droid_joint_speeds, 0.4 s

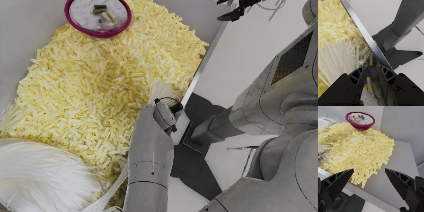R joints 5 49 -31 -122 49 8 33, 266 -405 202, 75 32 -58, 40 -92 2, 89. L joints 2 -28 35 -121 -12 15 -39, 259 120 80, -5 -37 -93, -85 50 -15, 30. Camera 217 295 768, 14 -26 -96, -88 -48 0

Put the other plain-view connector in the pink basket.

[0.00, 0.00, 0.00, 0.00, 0.00, 0.00, 0.00, 0.01, 0.04, -0.04, 0.00, 0.04, 0.00, 0.00, 0.04, 0.68]
